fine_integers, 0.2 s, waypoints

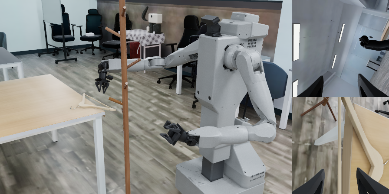R 642 -585 835, 29 56 -78, 87 19 46, 45. L 605 284 876, 88 11 47, 48 -19 -86, 48. Base. Head -14 28. Camera 1298 1425 1549, -43 -84 -34, -89 46 0
64245,-58512,83511,-16538,-23499,-10128,4510,60467,28388,87575,-10010,6857,-15108,4764,0,0,0,-2505,4914

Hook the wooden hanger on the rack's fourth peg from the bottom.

65802,-54589,78614,-16281,-23278,-10096,3555,60470,28407,87582,-10078,6803,-15093,4762,-32,5,0,-2494,4913
